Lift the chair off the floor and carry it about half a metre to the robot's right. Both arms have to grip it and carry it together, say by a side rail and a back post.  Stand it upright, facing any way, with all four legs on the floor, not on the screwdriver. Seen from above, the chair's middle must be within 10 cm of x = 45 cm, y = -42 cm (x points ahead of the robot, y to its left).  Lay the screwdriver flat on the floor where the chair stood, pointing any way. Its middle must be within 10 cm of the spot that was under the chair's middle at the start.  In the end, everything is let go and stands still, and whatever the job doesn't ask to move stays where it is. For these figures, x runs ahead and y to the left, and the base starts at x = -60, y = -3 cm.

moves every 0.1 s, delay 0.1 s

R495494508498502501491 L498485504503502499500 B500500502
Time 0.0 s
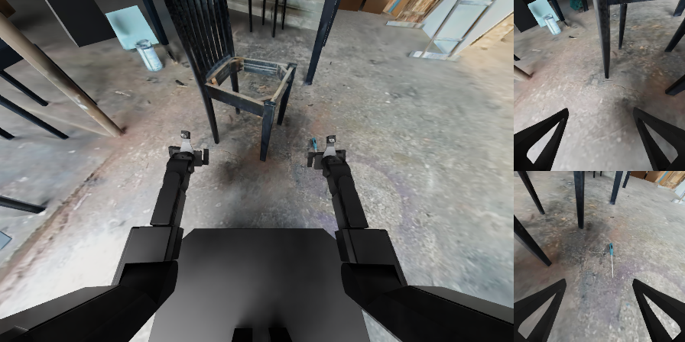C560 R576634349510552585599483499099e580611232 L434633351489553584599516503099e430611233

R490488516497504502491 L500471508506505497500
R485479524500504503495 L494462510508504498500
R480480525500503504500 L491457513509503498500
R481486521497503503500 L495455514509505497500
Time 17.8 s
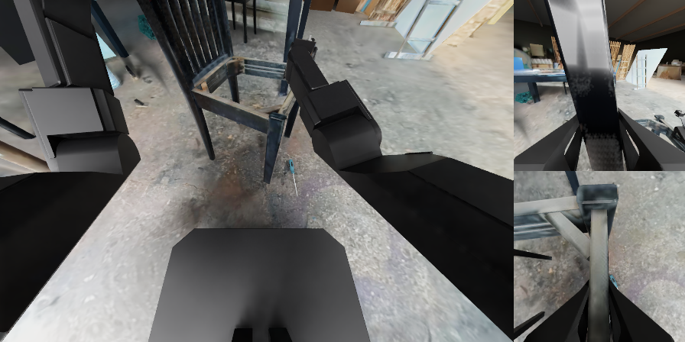C560 R545589401522582553592500461022e558563305 L433512393538486592592498461046e412568289

R499509497 B508481487
R499509497 B508481488
R499509497 B508481488
R499509497 B507481488
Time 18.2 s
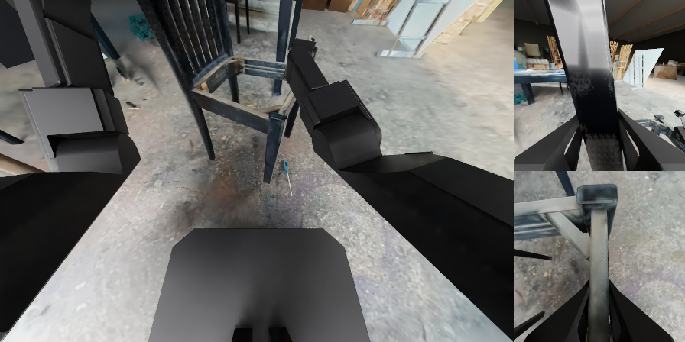C560 R545589401522582553592500461022e558563305 L433512393538486592592498461046e412568289

R499509497 B507482487
R499509497 B507482487
R499509497 B507482487
R499509497 B507482487
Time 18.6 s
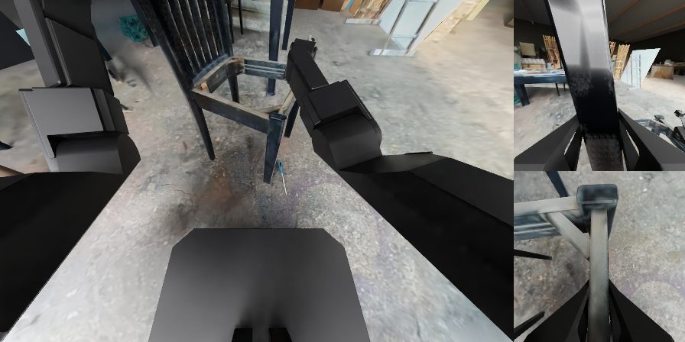C560 R545589401522582553592500461022e558563305 L433512393538486592592498461046e412568289

R499509497 B507481487
R499509497 B507481487
R499509497 B508481487
R499509497 B508481487
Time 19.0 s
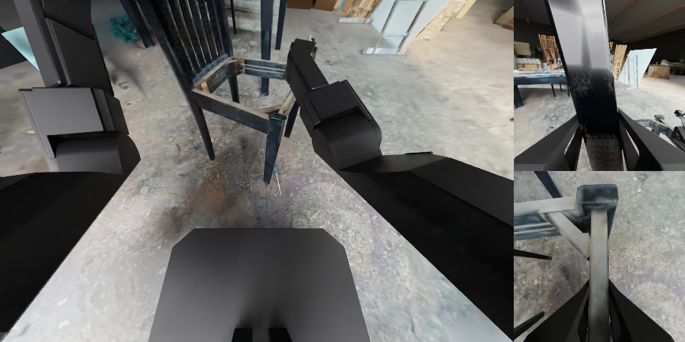C560 R545589401522582553592500461022e558563305 L433512393538486592592498461046e412568289

R499509497 B508482488
R499508497 B507482488
R499509497 B507482487
R499509497 B507482487
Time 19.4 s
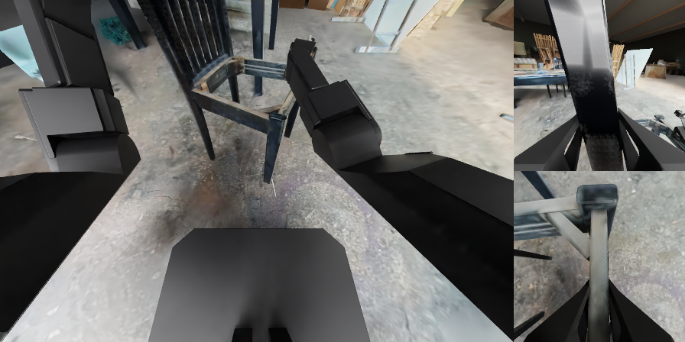C560 R545589401522582553592500461022e558563305 L433512393538486592592498461046e412568290

R499509497 B507482487
R499509497 B507482487
R499509497 B507482487
R499508497 B508481487
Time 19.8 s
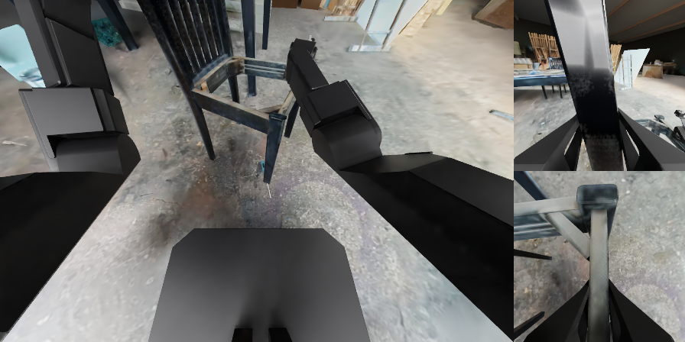C560 R545589401522582553592500461022e558563305 L433512393538486592592498461046e412568289

R499508497 B508481487
R499508497 B508481488
R499509497 B507481487
R499509497 B507482487
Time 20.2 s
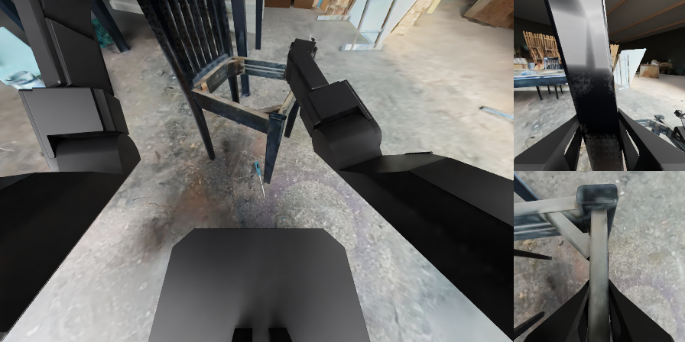C560 R545589401522582553592500461022e558563305 L433512393538486592592498461046e412568289

R499509497 B507482487
R499509497 B506487491
R499509497 B504491495
R499509497 B503496498
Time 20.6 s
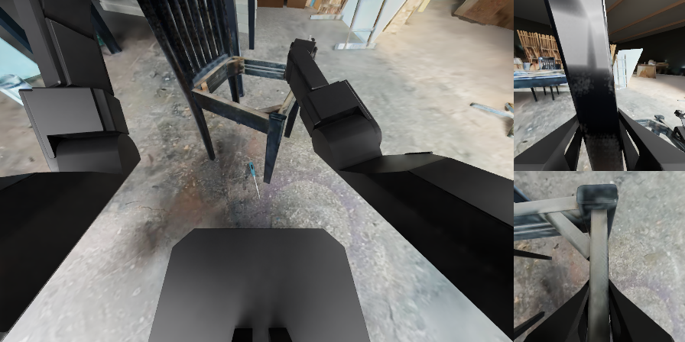C560 R545589401522582553592500461022e558563305 L433512393538486592592498461046e412568289

R499509497
R499509497
R499509497
R499509497
R499509498498498500490 L500500493500498500490
R499509500498496500490 L500499487500496500490
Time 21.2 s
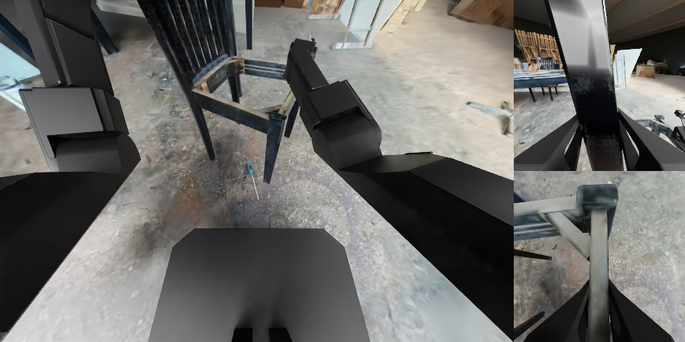C560 R545589401522582553592500461022e558563305 L433512393538487592592498462046e412569289

R499510502498493500490 L503501475501493500490
R500512504498491500490 L506504468502491500490
R502516504498491501490 L511508463503491500490
R502520504498491501490 L513511463502491500490
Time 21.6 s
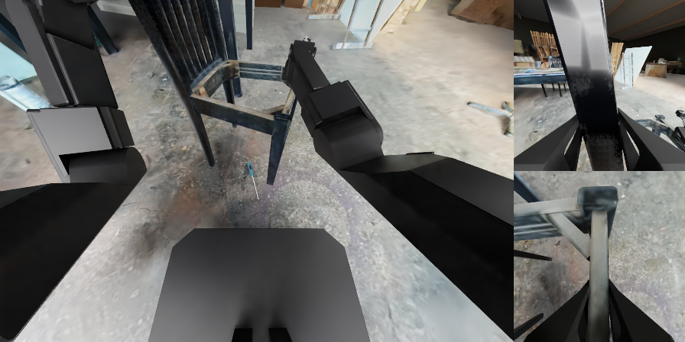C560 R543590403517582555596499472022e559563305 L432513384527488596596498472047e414575285

R503517500498495501490 L511507475502495500490
R502522499497495501490 L511511478502496501490
R501527501498493501490 L511519476501493501490
R503535501497495501490 L511529476501494500490
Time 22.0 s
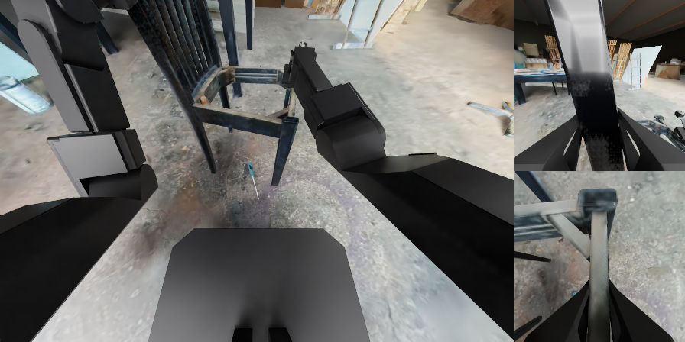C560 R542594405511581558599499483022e561563305 L434516374517487598598499482047e418584279

R503539498496497502490e504500499 L510533482500496499490
R502531495495499502490 L508524490
R504527495496500501490 L506521495
R504522498 L505519498
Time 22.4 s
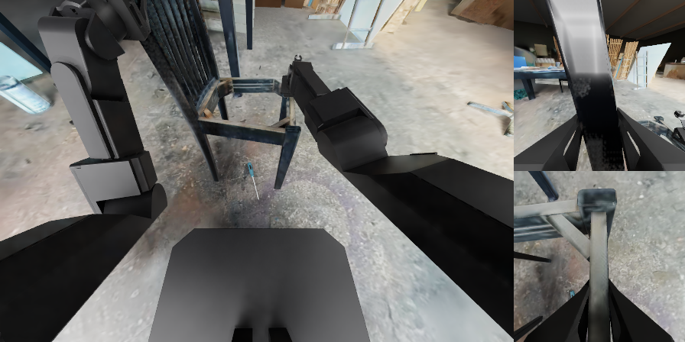C560 R541603405507582557599499489022e561563305 L436525368512486598599499488047e421592272

R503523497 L503521498
R502522495497501502490 L502518499
R502523494496501502490 L501519499
R502524493495502502490 L500520500
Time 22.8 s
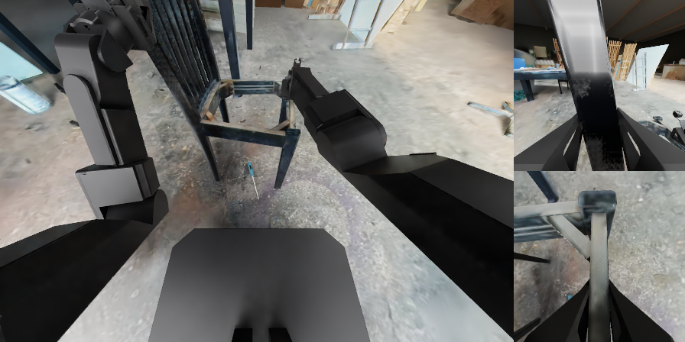C560 R542606407508580560599498489022e561563305 L437528368513484598599499487048e422594269

R502526492495502502490 L500522501497499500490
R502527491494502502490 L500523501497499500490
R503529490494501502490 L500525502496499499490
R503530489493501502490 L500526502496499499490
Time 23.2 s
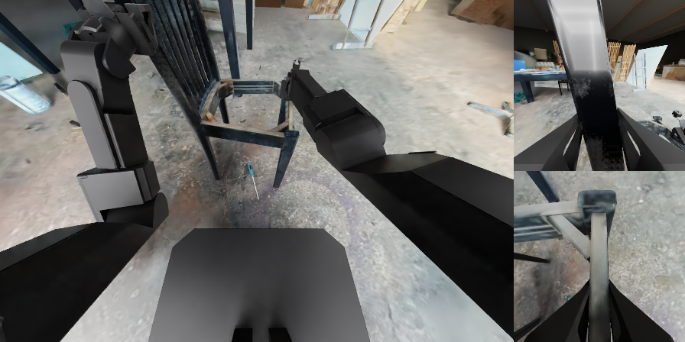C560 R541607408508579561599499489022e560562305 L437530367513482598599500487048e422595268

R503530488493502502490 L500526503495499499490
R504529487493502502490 L500524503495499499490
R503528487493502501490 L499523503495499499490
R503528487493502501490 L499523504494499499490
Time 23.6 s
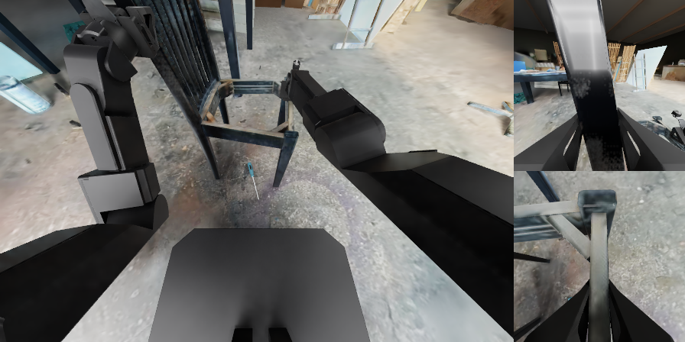C560 R541608408507579561599499489022e560562305 L437530367513482597599500487048e422596267

R503528487493501502490 L499523504494499499490
R504528487493501502490 L500523504495499499490
R504528487493501502490 L500522504495499499490
R504528487493502501490 L500521505495499499490
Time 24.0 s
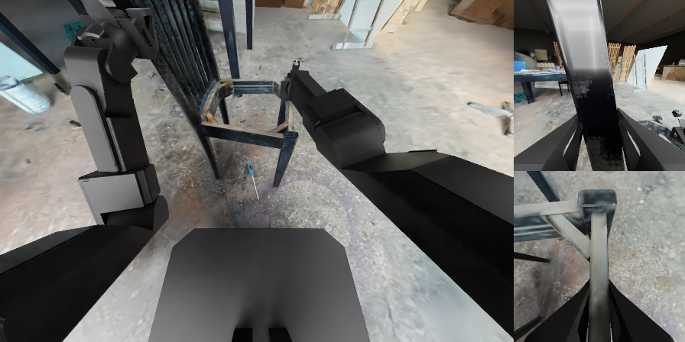C560 R541608408507579561599499489022e560561305 L437531366513482597599501487047e422596266

R504526487493502501490 L500518506495500499490
R503525488493501501490 L500517506495500499490
R503522489495501500490 L499517506495499499490
R503520490495501500490 L498518506495499499490
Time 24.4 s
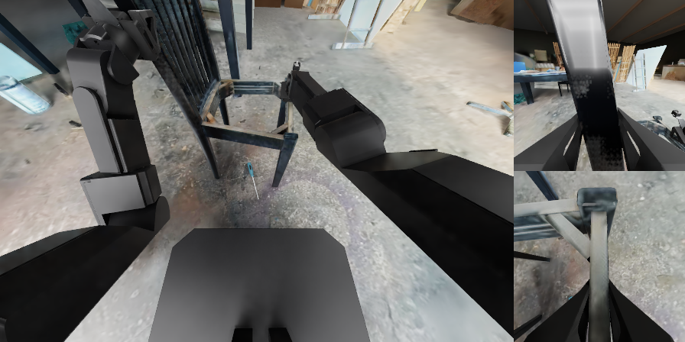C560 R542609408507580560599500489022e559561306 L438531366513481597599501487047e422597266

R502518491496500500490 L497518506495499499490
R502516492497500500490 L497517506495499499490
R502517492497500499490 L497517506495499499490
R502514493 L497517506495499499490
R502513493497500499540 L497517506495499499533
R502511493497500500540 L497517505495499499533
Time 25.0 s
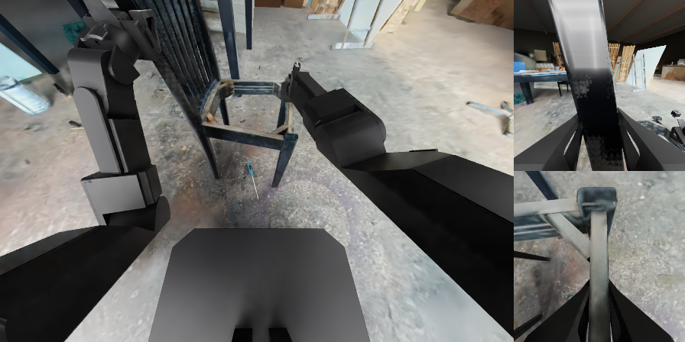C560 R542610408507580559599500488025e560561306 L438531366513481597599501487049e423597266

R501507494498500500540 L497516504495499499529
R500497498500500499531 L499510502496500499509
R498479500501499500517 L498512487497500499500
R497466501502499500507 L496514473
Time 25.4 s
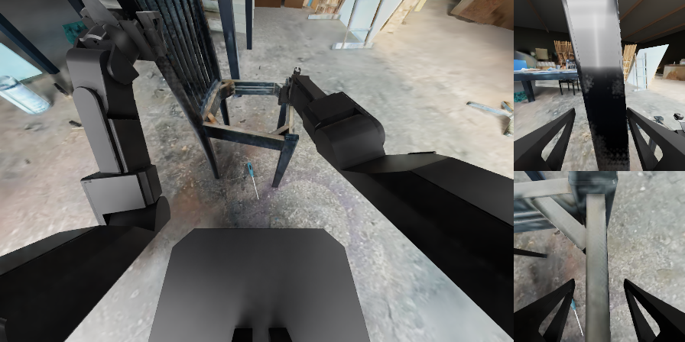C560 R543613405507583555599500487076e560563305 L437532365512483598599500488078e422597265

R499458503504499499500 L497516463
R496471503504498499500 L499511477
R498472502505498499500 L501513479
R503471496502498498500 L502520475
